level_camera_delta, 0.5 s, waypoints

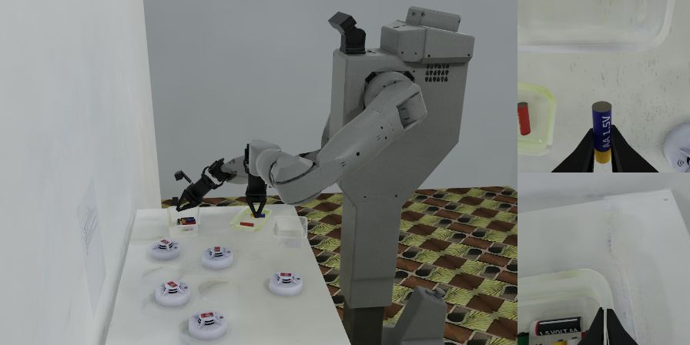R -292 836 1908, -74 67 -5, 2 9 100, 2. L -7 782 1736, 0 100 -4, -8 -4 -100, 13. Base. Camera 884, 0 34 94, 100 0 0

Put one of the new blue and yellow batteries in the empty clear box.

R500500500500501499498 L555505485497497501493 B499499500
